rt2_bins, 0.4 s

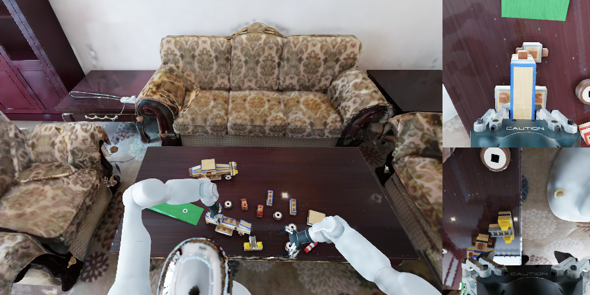R 357 -287 150, 1 71 -71, -100 1 0, 100. L 517 -2 75, -7 -25 -97, 96 -27 0, 31. Camera -81 -59 1262, 70 4 -71, 3 -100 -3

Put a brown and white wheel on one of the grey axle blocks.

0 128 128 128 128 128 128 0 127 128 128 128 128 128 255
